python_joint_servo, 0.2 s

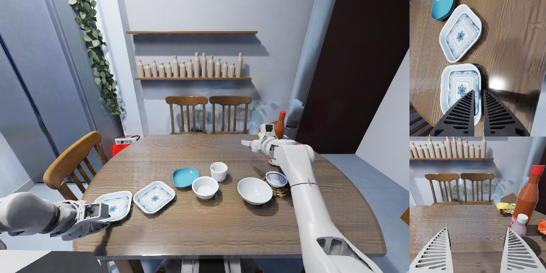R joints -67 1 1 -103 -1 -54 0, 518 -238 155, 91 -1 -42, -2 -100 -1, 119. L joints 136 53 -30 -138 23 33 -51, 146 387 37, 55 -4 -84, -82 -23 -53, 17. Base. Camera -242 24 592, 88 0 -47, 0 -100 0
right.servo_j([-1.175, 0.009, 0.019, -1.791, -0.009, -0.944, 0.004])
right.gripper.move(0.119)
left.servo_j([2.373, 0.931, -0.518, -2.411, 0.410, 0.571, -0.888])
left.gripper.move(0.017)
base.move(0.000, 0.000, 0.000)

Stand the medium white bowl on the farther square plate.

left.servo_j([2.390, 0.928, -0.567, -2.477, 0.409, 0.596, -0.939])
left.gripper.move(0.032)
